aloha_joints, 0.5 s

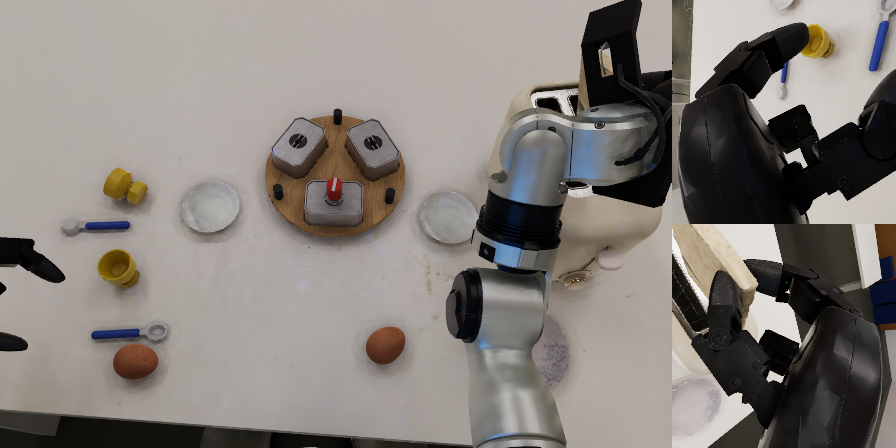R joints -71 -11 -18 28 -105 80 40, 406 -267 286, 73 6 -68, 26 -94 20, 8, tips 6 79 127, 5 94 124, -40 44 61. L joints 2 56 36 35 -13 -30 -74, 204 325 137, -13 -73 -67, -97 25 -9, 63, tips -7 -48 133, -8 -121 135, -41 -42 56. Camera 50 -8 677, 45 3 -89, 6 -100 0
[0.032, 0.978, 0.636, 0.613, -0.223, -0.516, -1.292, 0.67, -0.007, -0.048, 0.133, -0.008, -0.121, 0.135, -0.041, -0.042, 0.056, -1.244, -0.192, -0.318, 0.487, -1.827, 1.389, 0.701, 0.08, 0.006, 0.079, 0.127, 0.005, 0.094, 0.124, -0.040, 0.044, 0.061]

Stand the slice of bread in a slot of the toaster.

[0.032, 0.978, 0.636, 0.613, -0.223, -0.516, -1.292, 0.73, -0.007, -0.049, 0.133, -0.008, -0.121, 0.135, -0.041, -0.042, 0.056, -1.487, -0.197, -0.491, 0.824, -1.571, 1.447, 0.326, 0.03, 0.006, 0.079, 0.127, 0.005, 0.094, 0.124, -0.040, 0.044, 0.061]
